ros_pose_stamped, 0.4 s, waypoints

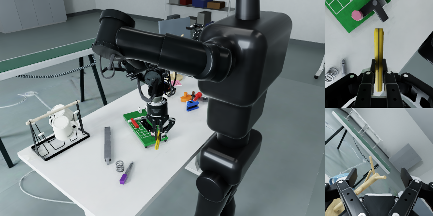R 510 -477 315, 99 16 -2, 12 -69 72, 87. L 207 188 108, -2 -1 -100, -87 -49 2, 13. Camera -257 801 704, 50 -69 -52, -81 -59 0
right_pose: {position: {x: 0.5101, y: -0.4768, z: 0.3145}, orientation: {x: 0.634, y: 0.327, z: 0.665, w: 0.221}}
right_gripper: {position: 0.0874}
left_pose: {position: {x: 0.2075, y: 0.1880, z: 0.1080}, orientation: {x: 0.862, y: -0.507, z: -0.006, w: 0.008}}
left_gripper: {position: 0.0132}

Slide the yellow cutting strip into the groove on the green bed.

left_pose: {position: {x: 0.2423, y: 0.0808, z: 0.1010}, orientation: {x: 0.951, y: -0.308, z: -0.004, w: 0.003}}
left_gripper: {position: 0.0000}
